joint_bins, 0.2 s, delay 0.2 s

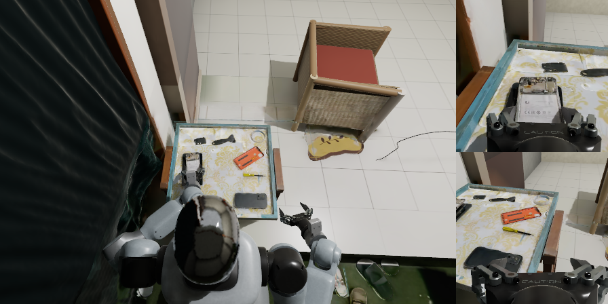R joints -108 81 73 136 13 -34 -47, 295 -315 169, 78 23 -58, 27 -96 -2, 101. L joints 46 -60 18 -104 -59 17 -62, 543 154 48, 81 13 -57, 16 -99 1, 75. Camera -92 -42 1332, 49 1 -87, 2 -100 0

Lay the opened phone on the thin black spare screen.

128 128 128 128 128 128 128 255 129 129 128 130 129 126 130 83
